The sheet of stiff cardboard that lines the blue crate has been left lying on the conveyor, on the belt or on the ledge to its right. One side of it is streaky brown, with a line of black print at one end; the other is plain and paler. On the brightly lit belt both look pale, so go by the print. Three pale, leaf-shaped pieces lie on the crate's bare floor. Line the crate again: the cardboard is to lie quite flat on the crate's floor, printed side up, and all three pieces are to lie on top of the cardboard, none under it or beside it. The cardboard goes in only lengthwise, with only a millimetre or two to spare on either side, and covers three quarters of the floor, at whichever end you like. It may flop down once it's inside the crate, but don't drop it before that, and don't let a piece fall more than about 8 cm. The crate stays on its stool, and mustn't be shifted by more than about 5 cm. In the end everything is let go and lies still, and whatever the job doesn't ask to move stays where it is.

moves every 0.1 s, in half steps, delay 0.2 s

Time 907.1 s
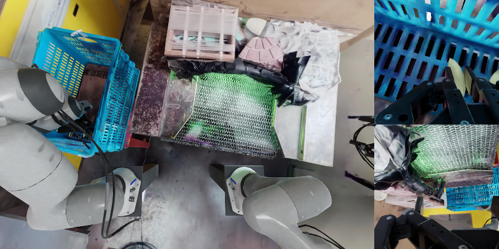C582 R647638271430560539452500413087e621598149 L370742272508586450401503489020e410579275

L509444553508512501490
L516464586512518501490
L517480600514522501490
L513504594514520501490
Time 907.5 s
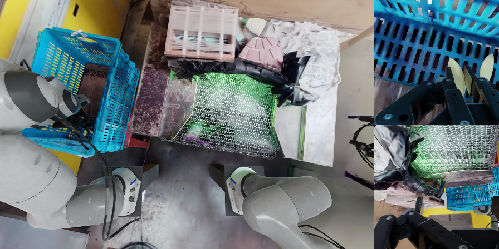C582 R647638271430560539452500413087e621598149 L372731283504589455400503497020e413573271

L511516573510516501490
L505532535506508501490
L501536512
L500528498
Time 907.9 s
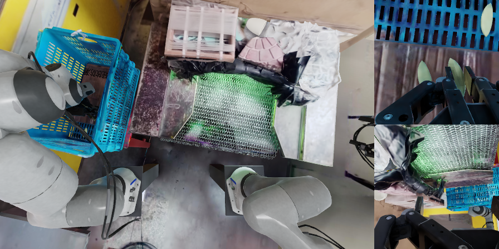C582 R647638270430560539452500413087e621598149 L374733298498592461401502510020e416574272

L500516502
L504504504
L504502504
hold
